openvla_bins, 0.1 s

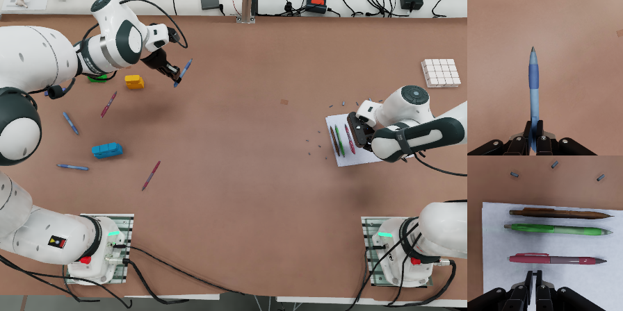R 488 -49 1080, 0 33 94, -18 -93 32, 9. L -207 -278 1014, 37 31 87, 78 41 -48, 10. Camera 1038, 0 -32 -95

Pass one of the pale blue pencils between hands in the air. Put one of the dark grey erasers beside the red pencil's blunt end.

128 128 129 128 128 128 0 129 129 128 128 129 127 0
